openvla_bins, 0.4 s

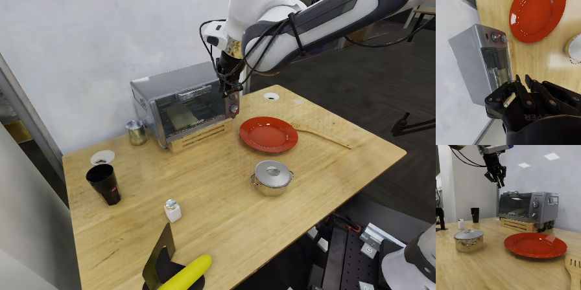R 19 -172 708, -18 46 87, 41 84 -36, 22. Camera 615, 0 -76 -65

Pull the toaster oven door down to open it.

108 119 134 125 128 127 104
